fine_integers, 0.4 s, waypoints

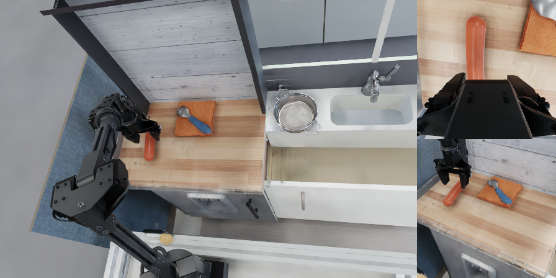R 303 133 68, -2 0 -100, 12 -99 -1, 50. Camera -6 -250 733, 39 29 -87, 10 -96 -27
30347,13276,6752,-31312,-1875,355,4958

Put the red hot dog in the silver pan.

30764,14479,5438,-31433,-1019,246,5019
